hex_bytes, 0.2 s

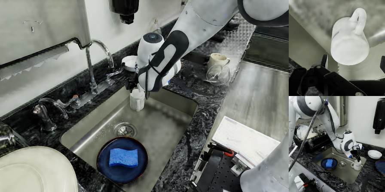R 0 555 695, -13 94 32, -92 0 -39, 87. Camera 693, 3 65 76, 100 -5 0

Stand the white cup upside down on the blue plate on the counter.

8037F5864800800800000
